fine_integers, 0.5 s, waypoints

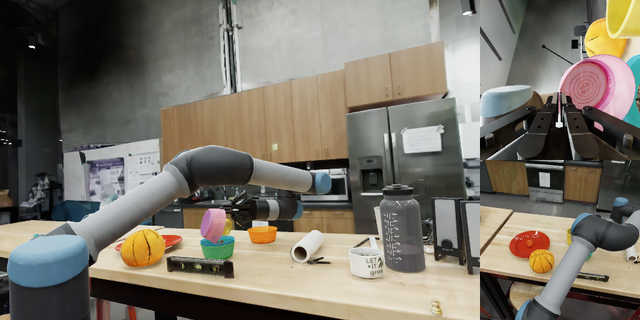R 549 -41 155, -76 64 13, -10 8 -99, 3. Camera -287 -539 274, 89 45 5, 46 -89 -8
54891,-4070,15507,-13416,-6235,7141,283

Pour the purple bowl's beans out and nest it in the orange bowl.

54566,-3852,16942,-13115,-6073,7211,5
